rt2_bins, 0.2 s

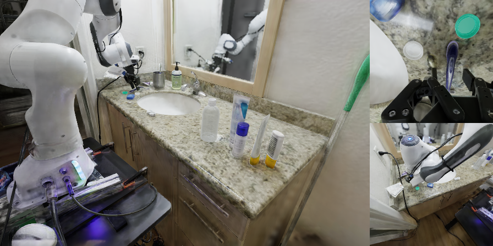R 576 474 23, 31 2 -95, -8 100 -1, 49. Camera -94 -581 380, 66 60 -45, 68 -73 2

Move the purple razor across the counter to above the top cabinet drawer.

0 128 128 128 128 128 128 227
